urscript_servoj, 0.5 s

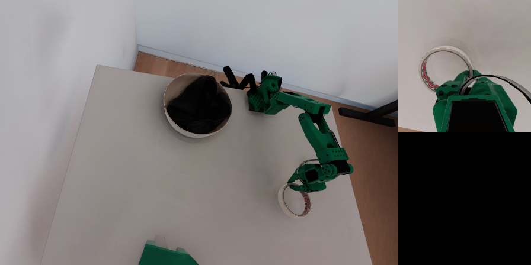R joints -7 44 -52 91 2, 284 36 61, 12 1 -99, -99 -11 -12, 6. Camera 354 -361 549, -37 22 -90, -3 97 25
servoj([-0.1277, 0.7758, -0.9151, 1.5894, 0.0315])
rq_move(243)

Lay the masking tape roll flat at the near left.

servoj([-0.2697, 0.5763, -0.5840, 1.4756, 0.0357])
rq_move(255)
